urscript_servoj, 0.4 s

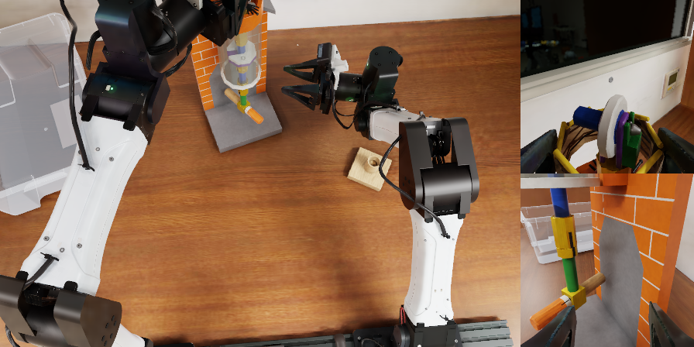R joints 1 137 84 50 -76 -4, 519 -70 142, 21 98 -1, 98 -21 0, 45. L joints -18 98 101 -3 25 1, 491 28 452, 74 -67 -2, -67 -74 0, 61. Camera 23 29 893, 37 -3 -93, -8 -100 0
servoj([0.0238, 2.3890, 1.4595, 0.8667, -1.3340, -0.0739]) # right
rq_move(140) # right
servoj([-0.3104, 1.7123, 1.7659, -0.0518, 0.4293, 0.0196]) # left
rq_move(100) # left

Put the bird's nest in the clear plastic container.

rq_move(137) # right
servoj([-0.3164, 1.7186, 1.8030, -0.0829, 0.4227, 0.0210]) # left
rq_move(110) # left
